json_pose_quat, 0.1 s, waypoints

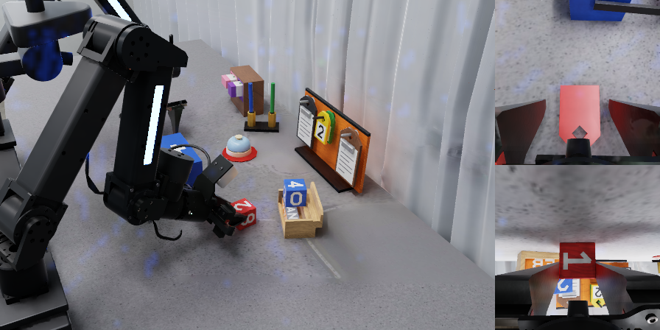R 376 -156 29, 86 8 -50, -9 100 1, 40. L 363 211 18, 0 -50 -87, -100 2 -1, 68. Camera 23 -833 611, 41 74 -53, 87 -49 0
{"right": {"position": [0.376, -0.156, 0.029], "rotation": [0.501, -0.037, 0.864, 0.026], "gripper": 0.040}, "left": {"position": [0.363, 0.211, 0.018], "rotation": [0.180, 0.675, -0.692, 0.182], "gripper": 0.068}}

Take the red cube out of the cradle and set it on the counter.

{"right": {"position": [0.376, -0.156, 0.028], "rotation": [0.499, -0.036, 0.866, 0.025], "gripper": 0.030}, "left": {"position": [0.361, 0.210, 0.013], "rotation": [0.184, 0.673, -0.694, 0.179]}}
